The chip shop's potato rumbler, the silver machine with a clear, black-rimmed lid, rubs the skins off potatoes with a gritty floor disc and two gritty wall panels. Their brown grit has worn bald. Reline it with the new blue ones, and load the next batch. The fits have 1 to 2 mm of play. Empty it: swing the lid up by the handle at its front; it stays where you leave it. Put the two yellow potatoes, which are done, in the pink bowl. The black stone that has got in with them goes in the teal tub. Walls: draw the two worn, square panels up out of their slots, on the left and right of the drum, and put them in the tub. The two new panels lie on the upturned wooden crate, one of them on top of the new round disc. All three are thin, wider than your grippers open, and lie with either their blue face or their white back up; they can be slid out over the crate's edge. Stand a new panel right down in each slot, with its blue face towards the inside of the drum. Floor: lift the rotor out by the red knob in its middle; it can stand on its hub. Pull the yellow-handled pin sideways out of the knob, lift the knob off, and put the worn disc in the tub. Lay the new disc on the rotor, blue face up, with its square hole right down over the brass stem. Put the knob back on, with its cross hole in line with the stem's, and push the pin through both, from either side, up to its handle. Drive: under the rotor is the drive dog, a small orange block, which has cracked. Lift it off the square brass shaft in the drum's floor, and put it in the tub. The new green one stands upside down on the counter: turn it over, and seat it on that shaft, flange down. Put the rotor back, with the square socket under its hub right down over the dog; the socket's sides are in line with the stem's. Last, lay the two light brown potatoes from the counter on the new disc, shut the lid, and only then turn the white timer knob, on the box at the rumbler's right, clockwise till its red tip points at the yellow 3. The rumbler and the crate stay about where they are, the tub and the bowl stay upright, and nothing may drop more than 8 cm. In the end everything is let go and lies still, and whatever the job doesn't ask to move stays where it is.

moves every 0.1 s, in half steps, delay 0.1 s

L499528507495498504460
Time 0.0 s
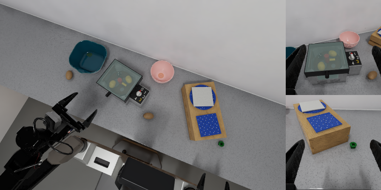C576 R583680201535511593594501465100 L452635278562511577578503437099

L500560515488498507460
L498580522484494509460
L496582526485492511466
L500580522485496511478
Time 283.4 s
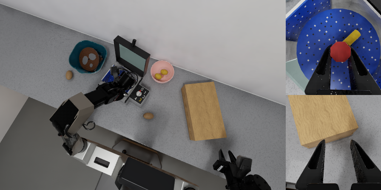C576 R596679229516564575598501478039 L470699323488577562598499521024

L502518499
L501518497
L501514497
L501508497
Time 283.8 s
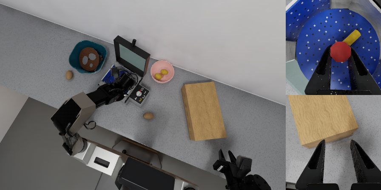C576 R596679229516564575598501478039 L470702323488577563598498521024

L501508497
L501508497
L501508497
L501508497
L501508497
L501506497
hold
L499502498500502500516
L499502498500502500516
L499502498498500501513
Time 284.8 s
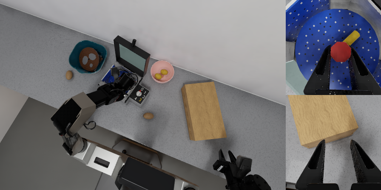C576 R596679229516564575598501478039 L471702323489576564598497521037

L497502497
hold
hold
hold
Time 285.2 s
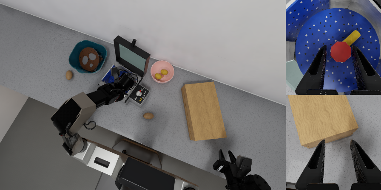C576 R596679229516564575598501478039 L470702323488577563598498521039

L502470490
L503440481
L506426482
L504428483505502496500
L474448494501504497517
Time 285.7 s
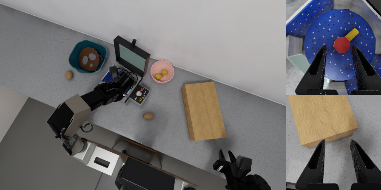C576 R596679229516564575598501478039 L469692320487578562598500521039

L448464504497504497517
L424480515497500499509
L414492518497498499500
L414498518496498500500
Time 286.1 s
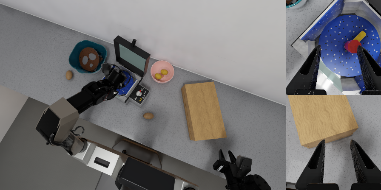C576 R596679229516564575598501478039 L459688321491580559599499516055

L439496515
L441502514500498500500
L434510514498502501500
L416512518496498502500
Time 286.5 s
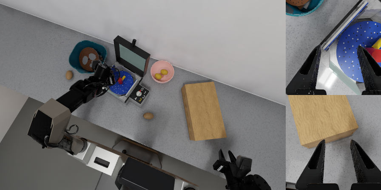C576 R596679229516564575598501478039 L448689323492581558599500514055

L438506513
L438508513500496500500
L434514514498502501500
L418516517496500502500
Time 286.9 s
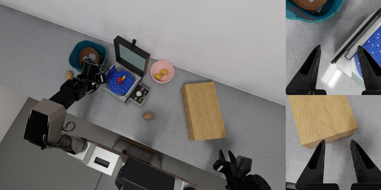C576 R596679229516564575598501478039 L437691326494582557599500511055

L439512510
L439516510
L434520513498500501500
L419524514498500501500
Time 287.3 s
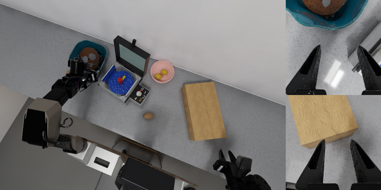C576 R596679229516564575598501478039 L426693329495582557600500509055

L438520508
L440524506
L435526510498500501500
L422532511498500501500
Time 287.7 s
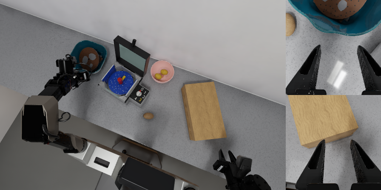C576 R596679229516564575598501478039 L415696331496582557600500508055

L441526505
L441528503
L436530507500502500500
L423534508
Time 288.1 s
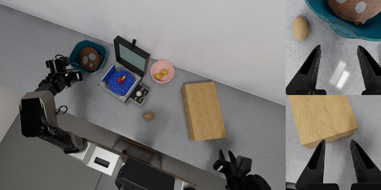C576 R596679229516564575598501478039 L404700333497582558600500505055

L442530502
L447532503497498499500
L448530504
L443530504498498501500
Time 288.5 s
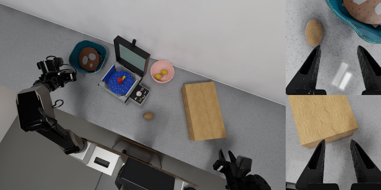C576 R596679229516564575598501478039 L394705334498582557600500505055

L454528504498498501500
L466520506
L471516503500500500500
L476512504
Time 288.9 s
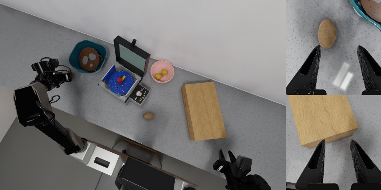C576 R596679229516564575598501478039 L387709335498582557600500505055

L480510504
L483510505501502502500
L484510504
L484510502
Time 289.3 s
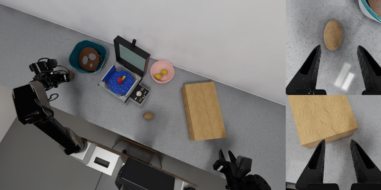C576 R596679229516564575598501478039 L384711335498582557600500504055

L484508502
L488506503
L493502503
L496500502
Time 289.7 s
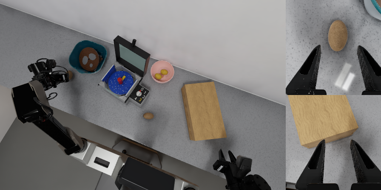C576 R596679229516564575598501478039 L382712335497582557600500504055

hold
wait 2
L499528509
L498554516
L502572516499500498500
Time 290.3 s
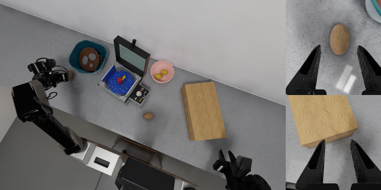C576 R596679229516564575598501478039 L380714338496580559600502504055

L505574513
L506564515
L505556517
L506536508
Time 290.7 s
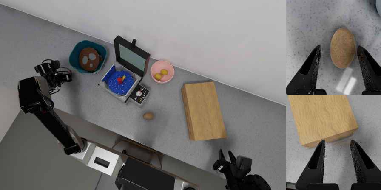C576 R596679229516564575598501478039 L380726341497581559600501504055

L506518504
L503506501497500499474
L503500503500500500474
L503500501500500500486
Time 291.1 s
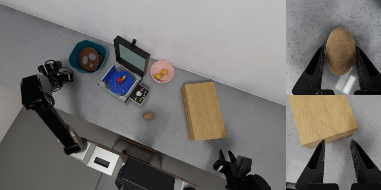C576 R596679229516564575598501478039 L380728342498582558600500504041

L504500500500500500489
L503500501500500500489
L503500501500500500489
L501480497
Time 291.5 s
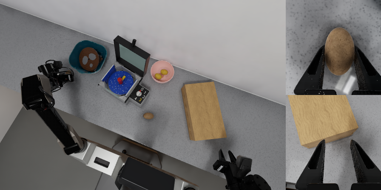C576 R596679229516564575598501478039 L381728342498582557600500504041

L500458496
L498436496
L496422502
L494428502
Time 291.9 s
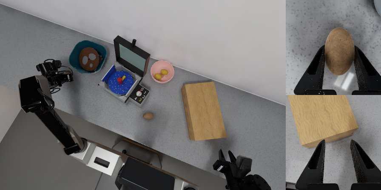C576 R596679229516564575598501478039 L382721340498583555600499504041

L494440500
L496464500
L496482502
L496492502
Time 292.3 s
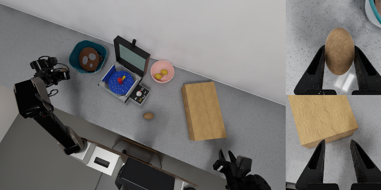C576 R596679229516564575598501478039 L382714340498582557600500504041

L496496502
L496496502
L496496500
L498496501
hold
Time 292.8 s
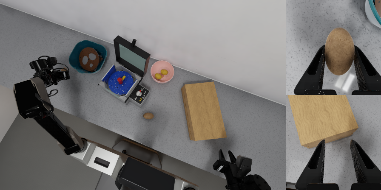C576 R596679229516564575598501478039 L381714340498582557600500504041

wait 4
L514488477500506500490
L530476453498512501490
L523480462498506501490
L535474475501508502490
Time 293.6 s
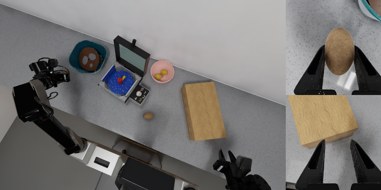C576 R596679229516564575598501478039 L385711334500583556600500499041

L552470474503512501490
L565468469501514502490
L572466476503518503490
L576466485505520502490
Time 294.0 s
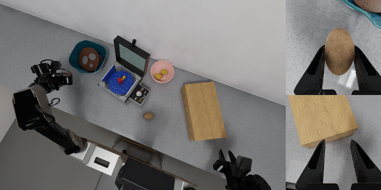C576 R596679229516564575598501478039 L394706330504582557600501491041

L579470487505520502490
L556480490503514501490
L559482491503514501490
L567480489503516501490
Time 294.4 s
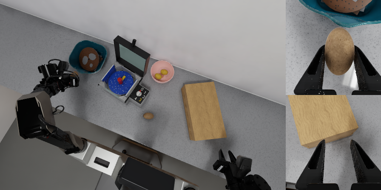C576 R596679229516564575598501478039 L405701328508581559598504481041

L582476488504522500490
L557482491504516498490
L556480488502514499490
L565478484500516500490
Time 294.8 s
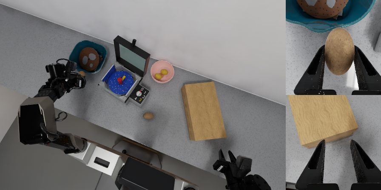C576 R596679229516564575598501478039 L417698326515580559595504471041

L577472483501520497490
L557476491504516498490
L556478490502514499490
L565478484497514499490
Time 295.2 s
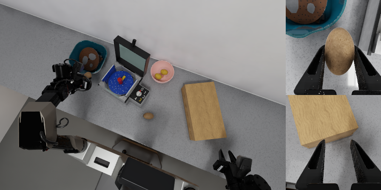C576 R596679229516564575598501478039 L428694324521580557592504461041

L577472483499518498490
L556478490501514497490
L558484489499512498490
L568488487496510500490
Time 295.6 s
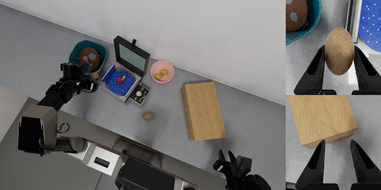C576 R596679229516564575598501478039 L439690321526580554589503454041

L584488484497514499490
L560494488497512499490
L558506489496510500490
L565512490496508500490
